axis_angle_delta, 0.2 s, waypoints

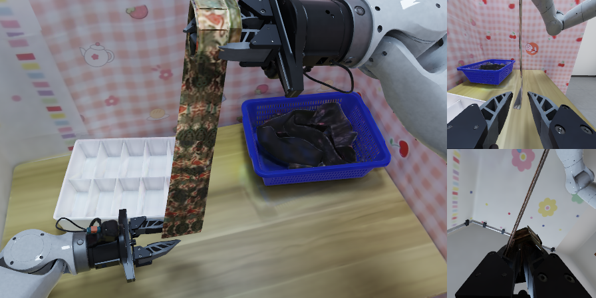R 404 -16 607, 0 98 17, -94 6 -34, 4. L 427 62 135, 0 -99 -16, -100 0 0, 27. Camera 96 47 800, 61 -17 -78, -27 -96 0

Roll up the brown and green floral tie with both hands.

right position: 0.0 0.0 0.0; rotation: 0.95 0.08 0.30 0.3; gripper: 0.0
left position: -0.2 -0.7 -0.3; rotation: 0.14 0.36 -0.92 0.3; gripper: 2.6
